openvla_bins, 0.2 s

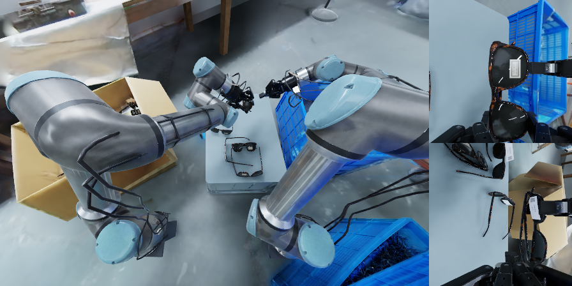R 251 -252 781, -83 27 49, -56 -35 -75, 0. L 168 -188 741, 70 29 65, 72 -33 -61, 52. Camera 1129, 0 -45 -89

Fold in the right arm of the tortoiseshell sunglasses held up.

129 128 128 128 128 128 0 126 122 137 138 128 151 36
